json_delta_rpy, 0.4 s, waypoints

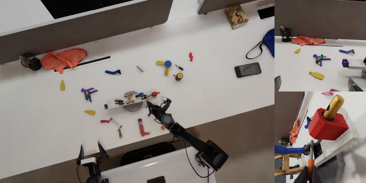R 391 -74 99, 83 41 -38, -20 -43 -88, 8. L 247 292 174, 100 -5 -2, -4 -100 5, 88. Camera 277 27 1353, 16 -4 -99, -26 -97 0

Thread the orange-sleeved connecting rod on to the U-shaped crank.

{"right": {"position": {"x": 0.5, "y": 0.0, "z": -1.4}, "rotation": {"roll": 0.1, "pitch": 0.4, "yaw": 0.0}, "grip": 0.00}, "left": {"position": {"x": 0.0, "y": 0.1, "z": 0.2}}}
